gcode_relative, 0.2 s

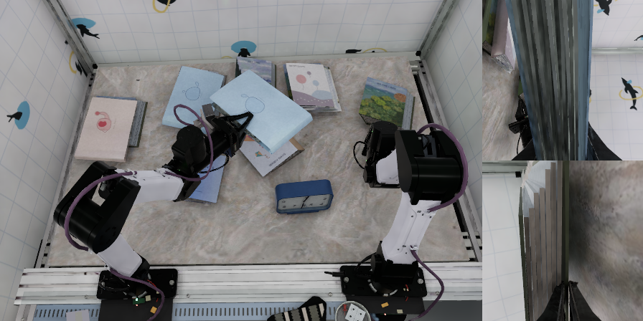R 432 -369 33, 86 -29 -42, -39 16 -91, 4. L 362 15 200, 68 -73 -3, 2 -1 100, 19. Camera -172 -7 943, 49 5 -87, 0 -100 -5

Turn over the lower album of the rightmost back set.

T1 G91 G1 X-7.2 Y-1.7 Z1.4 A-0.3 B0.8 C-1.1 S11.2
T2 G91 G1 X0.0 Y0.0 Z0.0 A0.0 B0.0 C0.0 S0.0
